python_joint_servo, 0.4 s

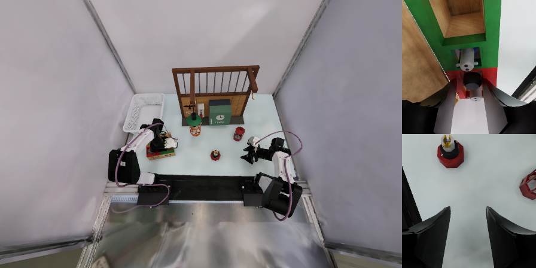R joints -22 56 29 -56 -64 -82, 179 -227 115, 39 82 -43, 90 -43 0, 50. L joints -8 81 51 -58 -1 80, 225 315 82, 4 1 -100, -100 -5 -4, 38. Camera -180 7 961, 50 2 -86, 1 -100 -2
right.servo_j([-0.382, 0.979, 0.508, -0.975, -1.125, -1.429])
right.gripper.move(0.050)
left.servo_j([-0.138, 1.406, 0.892, -1.017, -0.022, 1.399])
left.gripper.move(0.038)

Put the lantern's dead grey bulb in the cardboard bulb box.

left.servo_j([-0.127, 1.362, 1.000, -1.160, 0.007, 1.351])
left.gripper.move(0.039)
